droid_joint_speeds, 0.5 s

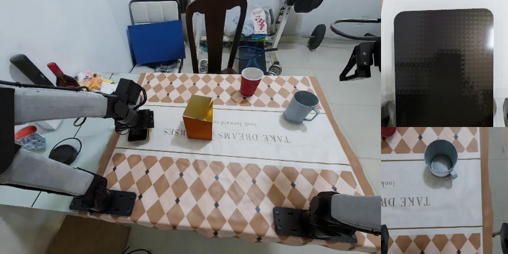R joints -13 77 98 -85 -5 -12, 270 -360 300, 45 -2 -89, -1 -100 2, 98. L joints -13 83 37 -22 -10 -22, 294 272 24, 41 8 -91, 19 -98 0, 97. Camera -79 -3 552, 58 10 -81, 11 -99 -5

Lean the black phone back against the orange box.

[0.00, 0.00, 0.00, 0.00, 0.00, 0.00, 0.00, 0.00, -0.01, 0.00, 0.00, 0.00, 0.00, 0.00]
